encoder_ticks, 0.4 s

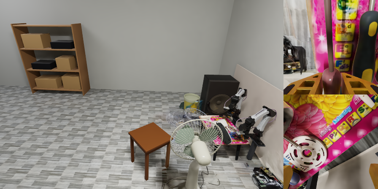R joints 43 85 71 -77 3 83, 187 -76 451, 3 -3 -100, -65 -76 0, 92. L joints 14 75 42 -58 4 11, 184 274 360, 0 -6 -100, 4 -100 6, 20. Camera 1353 1783 1640, 0 -90 -43, -100 0 0
2533,3011,2856,1178,2082,2996,92,2202,2902,2528,1386,2093,2178,20

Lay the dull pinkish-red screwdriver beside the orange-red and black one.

2496,2963,2822,1158,2058,2988,94,2202,2902,2528,1387,2093,2178,0
